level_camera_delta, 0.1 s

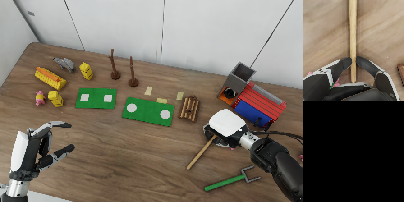R 216 758 254, 1 100 -1, -72 2 69, 6, tips -6 144 174, -4 169 169, -12 129 110, -34 125 105, -51 127 109. L -222 567 197, 92 25 31, -2 -74 67, 50, tips 56 120 171, 51 191 164, 41 132 105, 62 129 97, 78 128 96. Camera 764, 0 88 48, 100 0 0

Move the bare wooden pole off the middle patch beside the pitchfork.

R494492506502498499494t500500500i500500500 L500500500500500500499t500499500i500501500m500500500r500500500l500500500
